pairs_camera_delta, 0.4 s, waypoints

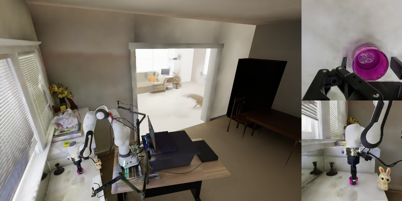R -723 722 1435, 2 93 38, 59 30 -75, 79. Camera 1011, 0 -93 -37

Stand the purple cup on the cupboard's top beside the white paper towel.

position x=+1 y=-2 z=+0 rotation rx=+0.1 ry=-0.1 rz=+0.1 grip=+1
